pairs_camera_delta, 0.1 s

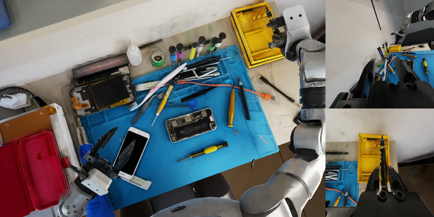R 286 -178 835, -14 -44 89, 95 -30 0, 17. L -83 61 703, 62 -78 5, 75 61 25, 41. Camera 867, 0 -17 -99

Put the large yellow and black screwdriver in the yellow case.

R: position x=+0 y=-8 z=-2 rotation rx=+0.9 ry=+0.0 rz=-0.1 grip=-16 | L: position x=+5 y=+8 z=+2 rotation rx=-0.1 ry=+0.8 rz=-0.1 grip=-1
